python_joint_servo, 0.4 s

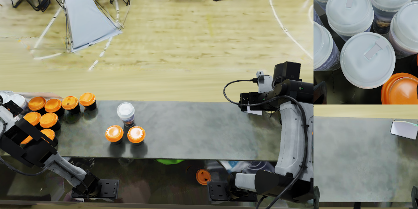R joints -12 76 98 -85 -6 -12, 270 -353 304, 46 0 -89, 1 -100 1, 98. L joints 58 107 91 -31 -1 0, 270 744 180, 35 58 -74, 85 -53 -1, 97. Camera -134 10 890, 56 3 -83, 2 -100 -2
right.servo_j([-0.217, 1.334, 1.715, -1.482, -0.100, -0.207])
right.gripper.move(0.098)
left.servo_j([1.010, 1.864, 1.580, -0.549, -0.011, 0.002])
left.gripper.move(0.097)

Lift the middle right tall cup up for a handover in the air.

left.servo_j([1.053, 1.874, 1.584, -0.549, 0.096, 0.117])
left.gripper.move(0.098)
